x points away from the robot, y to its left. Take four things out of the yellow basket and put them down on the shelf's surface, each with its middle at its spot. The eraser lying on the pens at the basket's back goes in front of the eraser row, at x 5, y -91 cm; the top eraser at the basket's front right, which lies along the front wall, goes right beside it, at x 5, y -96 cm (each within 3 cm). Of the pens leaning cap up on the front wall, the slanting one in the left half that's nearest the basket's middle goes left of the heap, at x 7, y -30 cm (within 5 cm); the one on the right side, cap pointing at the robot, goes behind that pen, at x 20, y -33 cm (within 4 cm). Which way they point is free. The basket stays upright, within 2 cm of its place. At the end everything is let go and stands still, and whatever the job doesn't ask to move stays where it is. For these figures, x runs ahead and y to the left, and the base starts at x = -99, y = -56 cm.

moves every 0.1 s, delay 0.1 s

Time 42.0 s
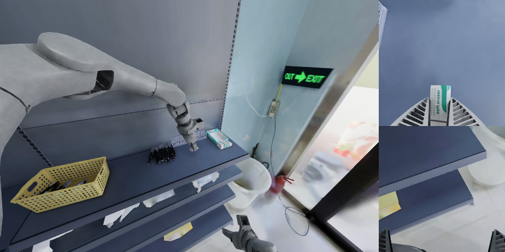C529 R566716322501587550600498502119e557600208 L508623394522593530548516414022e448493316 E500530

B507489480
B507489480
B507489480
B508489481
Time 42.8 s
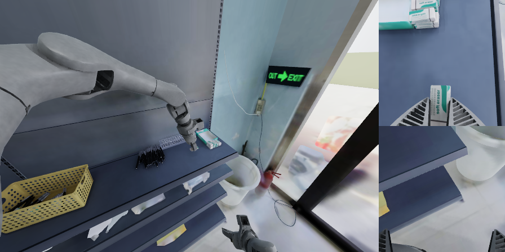C530 R565717319502587550600498499119e553601205 L509624392522593529546516413022e447495316 E500530

B507489480
B507489480
B507489481
B507488481
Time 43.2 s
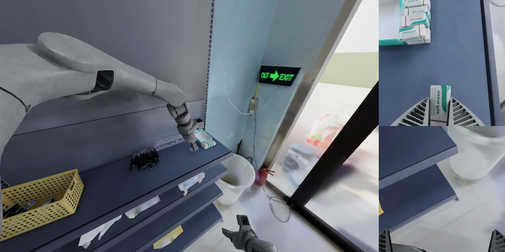C530 R565718320502587550600498500119e553602206 L509625393522593529547516413022e447496316 E500530

B507488481
B507488481
B507488481
B507489480
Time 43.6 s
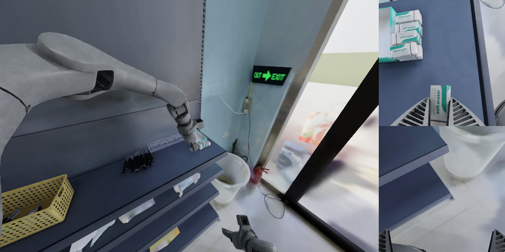C530 R566717316502587550600498499119e553602202 L511625389523593529546516413022e448495313 E500530

B507489480
B506489480
B506488481
B505491486
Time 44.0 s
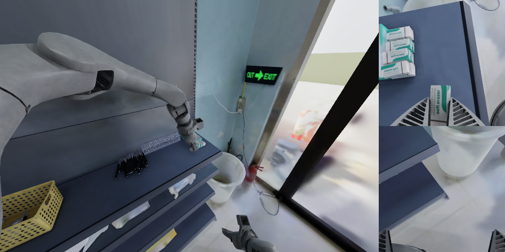C530 R569719320501587550600498500119e558603206 L512626392522593529547516413022e450497315 E500530

B503493492
B502495496
hold
hold
